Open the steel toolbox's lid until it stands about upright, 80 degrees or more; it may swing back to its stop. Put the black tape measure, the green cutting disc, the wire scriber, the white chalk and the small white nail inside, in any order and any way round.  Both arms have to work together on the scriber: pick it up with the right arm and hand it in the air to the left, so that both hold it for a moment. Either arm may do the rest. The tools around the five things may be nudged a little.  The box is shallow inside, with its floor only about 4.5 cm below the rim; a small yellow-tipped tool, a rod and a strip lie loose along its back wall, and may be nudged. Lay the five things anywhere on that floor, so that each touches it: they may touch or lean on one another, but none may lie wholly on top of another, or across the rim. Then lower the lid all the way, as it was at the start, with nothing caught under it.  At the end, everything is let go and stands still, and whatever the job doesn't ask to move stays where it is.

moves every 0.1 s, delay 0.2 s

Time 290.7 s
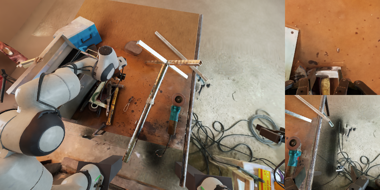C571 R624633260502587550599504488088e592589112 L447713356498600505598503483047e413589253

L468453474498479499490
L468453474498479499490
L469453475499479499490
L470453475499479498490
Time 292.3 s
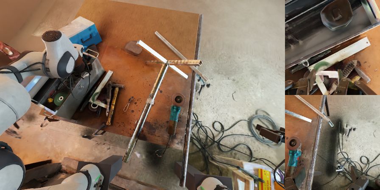C571 R624633260502587550599504488088e592589112 L402677345490599507578503563047e407569228

L464488477500480496490
L464490478501479496490
L465491479501478497490
L470499481501481497490
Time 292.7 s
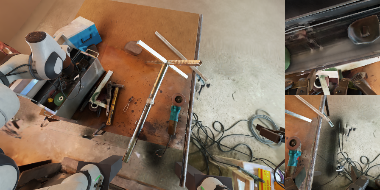C571 R624633260502587550599504488088e592589112 L388676341489599506564503577047e405568226

L475507484502483497490
L486518488502489496490
L495525492502494496490
L502524495501497496490
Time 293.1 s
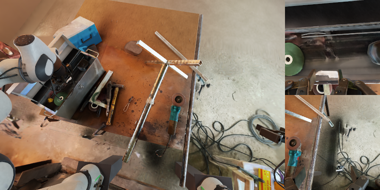C571 R624633260502587550599504488088e592589112 L376678337488599504548503588047e403568225

L506523499501498497490
L507519501501499497490
L506516502501499497490
L505512501
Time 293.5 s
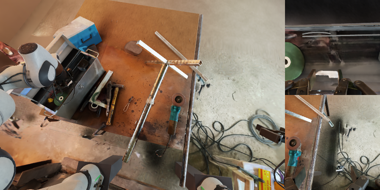C571 R624633260502587550599504488088e592589112 L374686335488599504545502589047e402569227

L505509501
L504506501
L504505501
L504505500
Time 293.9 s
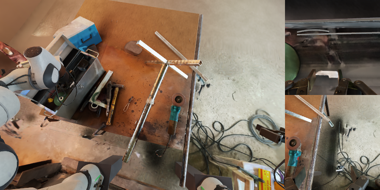C571 R624633260502587550599504488088e592589112 L374692336489599503545502589047e401570230

L503505500
L503503500
L503501500
L503498501
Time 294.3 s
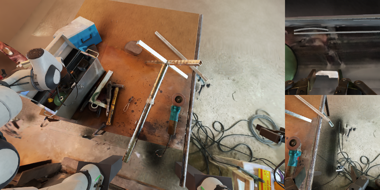C571 R624633260502587550599504488088e592589112 L375695336489599503545502589047e401571231

L502496501
L502495501
L502495501
L503495500
L503496500
L503496499
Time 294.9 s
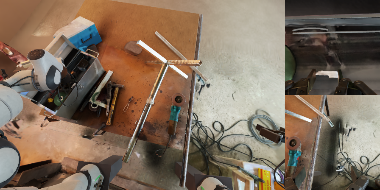C571 R624633260502587550599504488088e592589112 L375695336489599504545501589047e401571231

L502496499
L501496499
L501496499
L501497498
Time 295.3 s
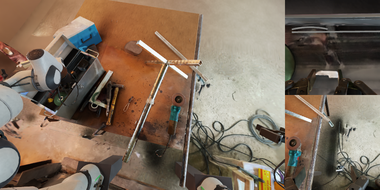C571 R624633260502587550599504488088e592589112 L375695336491599504544500590047e401571231

L501499498
L501500497
L501501497
L501501497
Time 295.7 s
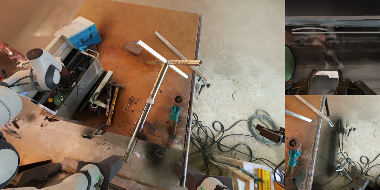C571 R624633260502587550599504488088e592589112 L375694336491599505544500590047e401571230

L501501497
L500500498
L500500498
hold
hold
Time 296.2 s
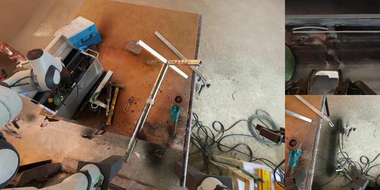C571 R624633260502587550599504488088e592589112 L375694336491599505544500590047e401571230

hold
hold
hold
hold
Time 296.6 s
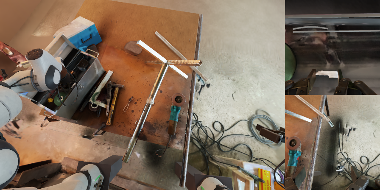C571 R624633260502587550599504488088e592589112 L375694336491599504545500589047e401571230

L500500500500500500514
L500500500500500500508
L500500501500500500508
hold
hold
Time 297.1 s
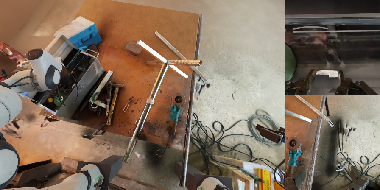C571 R624633260502587550599504488088e592589112 L375694336491599504545500589053e401571230

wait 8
L500486501
L500472501
L502452499
L505436498
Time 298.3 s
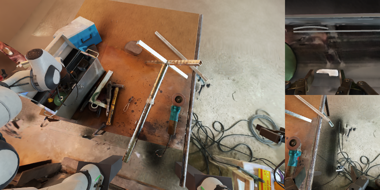C571 R624633260502587550599504488088e592589112 L375693335491599504545500589054e401570229

L517442492500500499500
L528454487499500497500
L537475482499500496500
L541492479498500496500
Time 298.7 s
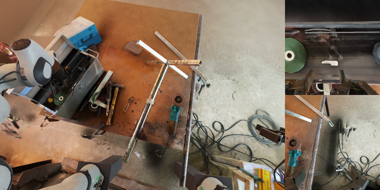C571 R624633260502587550599504488088e592589112 L377677334492600504544500590054e403567223

L542503476498500496500
L542507474498499496500
L542507474498498496500
L541506473498497497500
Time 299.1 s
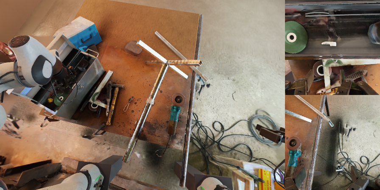C571 R624633260502587550599504488088e592589112 L390672329497600502546500589054e406564216

L541507473498496498500
L541509473499496498500
L540511474498496497500
L539514475498496496500
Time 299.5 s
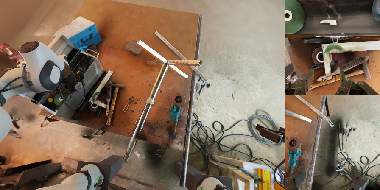C571 R624633260502587550599504488088e592589112 L402675321502600499547500588054e408563212

L538516477499496496500
L537519479499496496500
L537520480500496497500
L537521481500495497500
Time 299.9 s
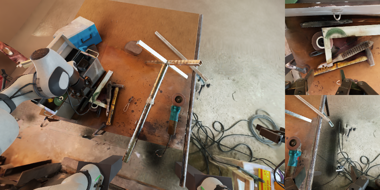C571 R624633260502587550599504488088e592589112 L415679314508600495547501588054e410562209

L537521482500495498500
L537521482500495498500
L536520482501496498500
L536520482501496497500
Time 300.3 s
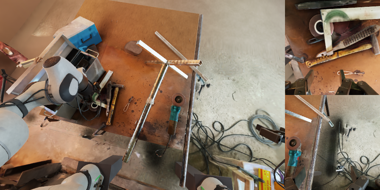C571 R624633260502587550599504488088e592589112 L427685307513599491547502588054e412562208

L536521482501496497500
L536521482500495497500
L536521482500496498500
L536522483500496498500
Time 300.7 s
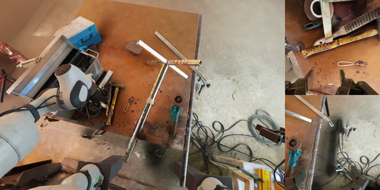C571 R624633260502587550599504488088e592589112 L438691301519598489546501589054e413562208

L537523484500496498500
L537524484500495497500
L538526485499495497500
L538527485499496497500
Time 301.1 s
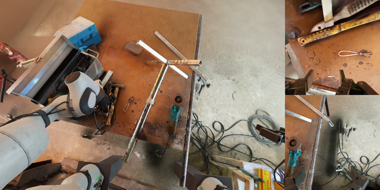C571 R624633260502587550599504488088e592589112 L449696294523597488546500589054e415562207

L538528486499496498500
L539529486499497497500
L539529486498497497500
L539529486498497497500
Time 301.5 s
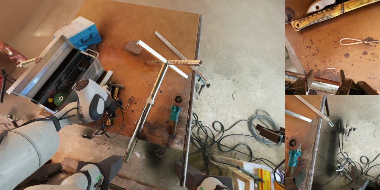C571 R624633260502587550599504488088e592589112 L461701287528595486545500589054e417562209

L527523492499497498500
L524524494
L521523495500498498500
L521523495
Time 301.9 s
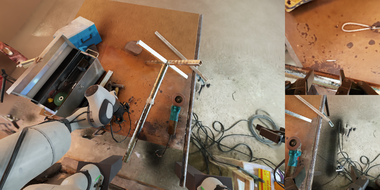C571 R624633260502587550599504488088e592589112 L471707282532593484544501590054e419563213

L516520497
L512521499
L510520501
L509520501
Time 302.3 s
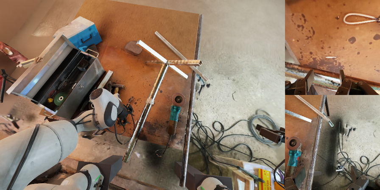C571 R624633260502587550599504488088e592589112 L476711279534593483543501590054e421565216

L509519501
L509518502
L509517502
L509516502
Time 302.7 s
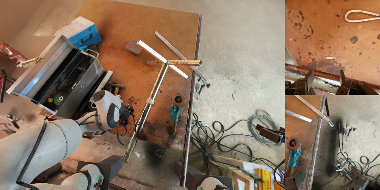C571 R624633260502587550599504488088e592589112 L478714278533593483543501590054e421566219

L509516503
L508514503
L507511504
L506509505
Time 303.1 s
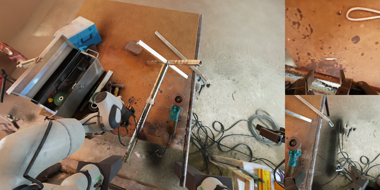C571 R624633260502587550599504488088e592589112 L479717277533593483543501590054e422567221

L506507506
L506507506
L506507506
L505506505
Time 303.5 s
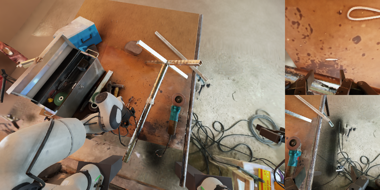C571 R624633260502587550599504488088e592589112 L479718277533593483543501590054e422567222

L504505504
L503503503
L502501502
hold
